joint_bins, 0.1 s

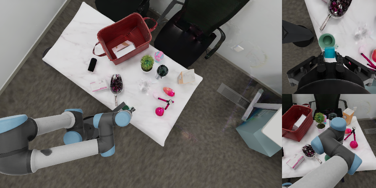R joints -162 -98 123 -115 -90 -124, 334 248 181, 0 0 -100, 62 78 0, 38. Camera 401 364 1154, 0 4 -100, 98 21 1

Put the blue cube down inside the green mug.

131 125 130 128 128 131 0
